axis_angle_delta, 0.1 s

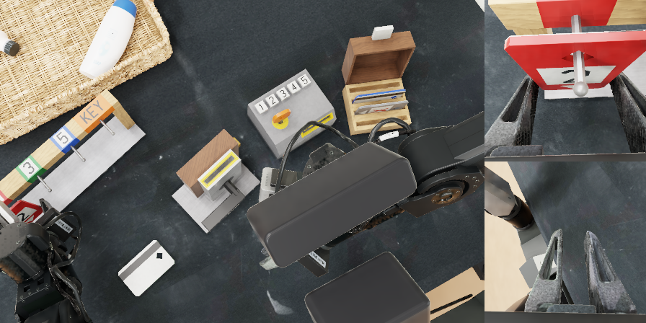R 185 40 175, 0 81 -58, 60 -47 -65, 23. L 424 341 72, 75 20 -63, 25 -97 -1, 63. Camera 199 76 817, 18 -10 -98, -49 -87 0

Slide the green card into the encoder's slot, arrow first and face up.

right position: 0.0 0.0 0.0; rotation: 0.06 -0.96 0.26 0.1; gripper: 2.4
left position: -0.6 -0.2 0.5; rotation: 0.03 1.00 -0.02 0.2; gripper: 6.3
